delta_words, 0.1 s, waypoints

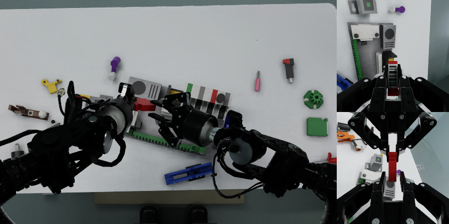R -32 981 214, -75 51 43, 18 -46 87, 31. L -92 988 230, 19 88 43, 18 -47 87, 17. Camera 1243, 0 98 21, 100 0 0

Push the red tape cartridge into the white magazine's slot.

R left 14 down 8 away 6 tipaway 0 close 1 L left 1 tipright 1 close 17
